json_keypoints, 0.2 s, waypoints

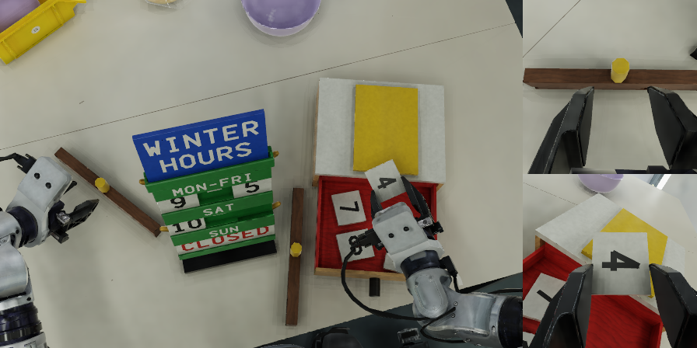R 273 -221 117, 96 -1 -29, 10 -92 38, 41. L 385 197 75, 43 -59 -69, -80 -60 1, 39. Camera 77 9 939, 30 -8 -95, -24 -97 0
{"right": {"points": [157.8, -219.2, 152.1, 269.4, -193.0, 105.4, 275.7, -248.9, 128.9]}, "left": {"points": [334.2, 267.2, 158.1, 361.7, 179.2, 75.8, 409.3, 214.6, 75.1]}}

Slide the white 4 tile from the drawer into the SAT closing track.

{"right": {"points": [164.6, -227.3, 155.5, 279.8, -206.7, 127.2, 283.5, -223.6, 137.2]}, "left": {"points": [334.2, 267.2, 158.0, 361.6, 179.2, 75.7, 409.2, 214.7, 75.0]}}
